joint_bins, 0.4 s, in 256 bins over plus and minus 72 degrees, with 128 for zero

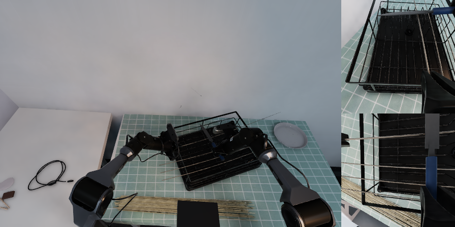R joints 19 94 -79 16 65 -8, 336 -146 194, 17 30 -94, 36 -91 -22, 15. L joints -18 96 -68 -58 43 84, 357 37 181, 28 -71 -64, -93 -38 2, 3. Camera -50 53 925, 63 4 -77, 6 -100 0

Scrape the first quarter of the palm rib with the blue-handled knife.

128 128 128 128 128 129 0 129 128 129 127 129 130 0
